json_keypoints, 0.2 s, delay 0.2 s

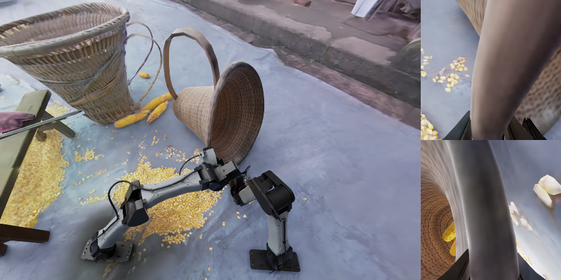R 434 -154 47, 92 21 -34, -40 32 -86, 25. L 357 -63 210, 86 15 -48, 30 -92 25, 22. Camera -86 -66 900, 63 1 -77, 5 -100 2
{"right": {"points": [324.0, -179.5, 88.2, 442.7, -161.7, 66.2, 424.8, -147.0, 27.5]}, "left": {"points": [253.7, -80.5, 267.3, 363.8, -82.3, 214.9, 351.1, -43.2, 204.1]}}

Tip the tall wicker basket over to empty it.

{"right": {"points": [324.9, -178.8, 87.0, 449.6, -166.3, 76.9, 419.6, -144.7, 11.6]}, "left": {"points": [253.8, -81.8, 267.0, 360.3, -73.7, 211.3, 354.4, -55.3, 206.3]}}
